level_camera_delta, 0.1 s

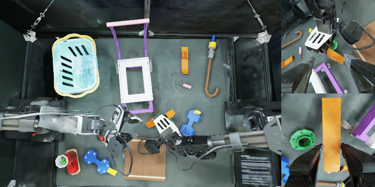R 86 795 2, -19 90 39, -59 -42 68, 31. L -20 636 -32, 83 55 -10, -38 42 -83, 51. Camera 866, -1 99 15, 100 1 0

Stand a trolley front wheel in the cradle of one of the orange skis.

R508481506515485493469 L492486473508516507499
